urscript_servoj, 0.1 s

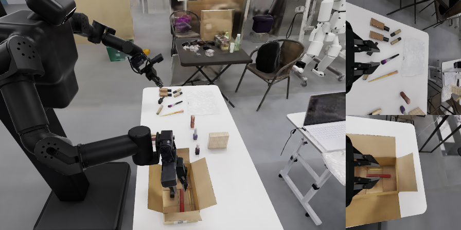R joints -29 -37 33 -82 -119 -23 -80, 519 -384 154, 23 -25 -94, -97 -3 -23, 29. L joints 3 65 -17 -116 92 34 46, 417 342 170, 57 5 -82, 9 -100 0, 28. Camera 492 -793 860, 0 77 -64, 100 -1 0
servoj([-0.5130, -0.6378, 0.5800, -1.4336, -2.0715, -0.3940, -1.3998]) # right
rq_move(186) # right
servoj([0.0461, 1.1262, -0.2988, -2.0244, 1.6024, 0.5968, 0.8017]) # left
rq_move(188) # left

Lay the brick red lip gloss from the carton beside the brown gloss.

servoj([-0.5260, -0.6294, 0.5740, -1.4001, -2.0806, -0.3992, -1.3923]) # right
rq_move(182) # right
rq_move(187) # left
